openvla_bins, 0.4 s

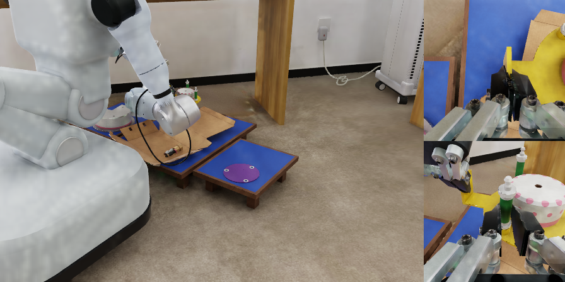R -171 -204 1857, 34 -19 92, 94 17 -31, 11. L -196 -228 1942, 35 48 81, 82 27 -51, 4. Camera 959, 0 -89 -46

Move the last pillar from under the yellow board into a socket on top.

128 128 128 128 128 129 67 128 128 128 128 128 128 0
